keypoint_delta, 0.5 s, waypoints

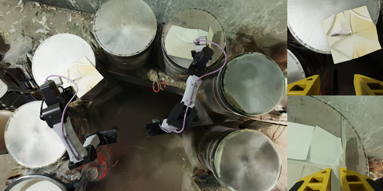R 353 1120 360, 34 53 78, 89 -46 -7, 9. L -359 993 87, -17 90 40, 91 -2 41, 39. Camera 2111, 2 100 7, 100 -2 0

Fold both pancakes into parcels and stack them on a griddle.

R510526507454527483442545489 L502499500501501501493500497
